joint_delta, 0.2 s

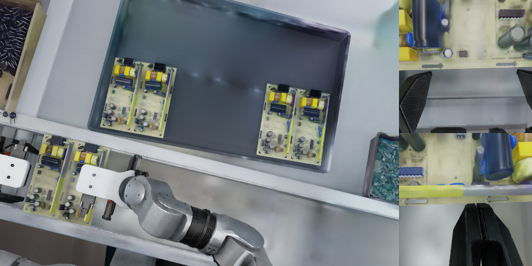R joints -51 15 58 3 6 73 23, 165 188 40, 6 62 -78, 100 -2 6, 0. L joints -24 91 -65 46 -40 -57 -68, 141 332 44, -1 -45 -89, -100 0 1, 82. Camera 152 -1 851, 18 4 -98, 23 -97 0

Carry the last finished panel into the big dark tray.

R469517472463509532512500 L499542505440462502480499
